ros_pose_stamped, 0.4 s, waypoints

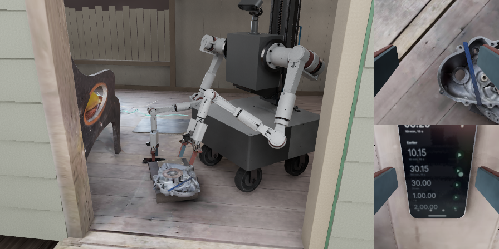R 474 -423 26, 1 1 -100, -59 -81 -1, 77. L 621 241 329, 41 3 -91, 8 -100 0, 77. Base. Camera 1294 1423 1000, -47 -81 -34, -87 50 0
right_pose: {position: {x: 0.4742, y: -0.4229, z: 0.0263}, orientation: {x: -0.950, y: 0.311, z: -0.001, w: 0.006}}
right_gripper: {position: 0.0769}
left_pose: {position: {x: 0.6213, y: 0.2409, z: 0.3295}, orientation: {x: -0.977, y: -0.039, z: -0.208, w: 0.007}}
left_gripper: {position: 0.0768}
base: {forward: 0.0000, left: 0.0000, turn_left: 0.000}

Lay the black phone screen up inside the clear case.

right_pose: {position: {x: 0.4758, y: -0.4248, z: 0.0040}, orientation: {x: -0.950, y: 0.312, z: -0.001, w: 0.006}}
right_gripper: {position: 0.0782}
left_pose: {position: {x: 0.6215, y: 0.2409, z: 0.3294}, orientation: {x: -0.977, y: -0.039, z: -0.208, w: 0.007}}
left_gripper: {position: 0.0782}
